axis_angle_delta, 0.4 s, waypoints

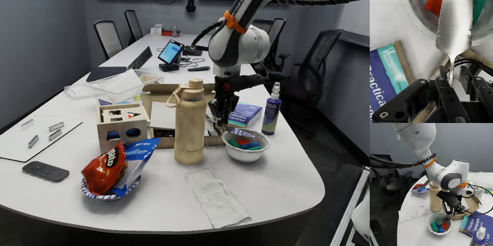R 506 -120 78, -4 0 -100, 12 99 0, 25. Camera 71 569 457, 60 -67 -44, -73 -68 3

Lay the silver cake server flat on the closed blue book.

position: -0.5 0.2 -1.0; rotation: -0.16 -0.10 -0.98 0.5; gripper: 2.6
